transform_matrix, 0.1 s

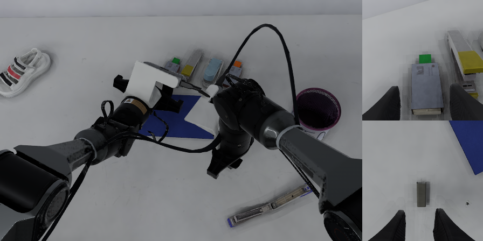R 323 -92 45, -1 -4 -100, 82 -57 2, 21. L 504 46 38, 82 -36 -45, -41 -91 -2, 38. Camera 1 8 868, 44 0 -90, -1 -100 0
right matrix: 0.573 0.820 -0.009 0.323 0.819 -0.573 -0.041 -0.092 -0.039 0.016 -0.999 0.045; gripper: 0.021
left matrix: 0.406 -0.413 0.815 0.504 -0.203 -0.910 -0.360 0.046 0.891 -0.020 -0.453 0.038; gripper: 0.038

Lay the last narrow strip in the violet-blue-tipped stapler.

right matrix: 0.572 0.820 -0.007 0.325 0.820 -0.572 -0.014 -0.090 -0.015 0.002 -1.000 0.040
left matrix: 0.406 -0.413 0.815 0.504 -0.203 -0.910 -0.360 0.046 0.891 -0.020 -0.453 0.039; gripper: 0.037
